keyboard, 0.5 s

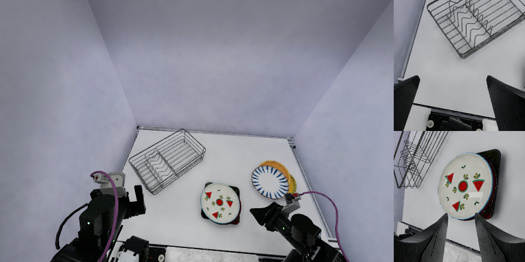R 254 705 208, -39 42 82, 74 67 1, 36. L -236 572 216, -9 45 89, 99 0 10, 92. Camera 896, 1 73 68, 100 -1 0

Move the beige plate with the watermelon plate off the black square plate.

R> a19 f58 s24 k12 j5 x1
